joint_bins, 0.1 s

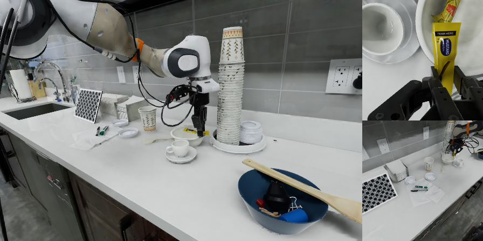R joints -6 46 -14 -70 11 118 53, 726 -209 74, 0 -1 -100, 96 28 0, 24. Camera 146 -567 361, 75 58 -33, 59 -80 -6

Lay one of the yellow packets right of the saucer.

126 124 127 122 129 130 126 0
